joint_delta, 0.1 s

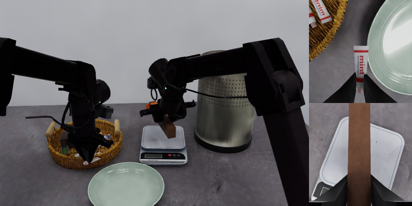R joints 33 119 99 -41 10 14, 447 -53 114, 48 11 -87, 28 -96 3, 24. L joints -25 106 81 -65 0 11, 307 165 81, -3 0 -100, -59 -81 2, 9. Camera -327 3 545, 91 -3 -42, -3 -100 0

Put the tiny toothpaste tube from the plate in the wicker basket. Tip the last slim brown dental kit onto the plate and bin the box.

R496485480516484465495 L541544556473501555491
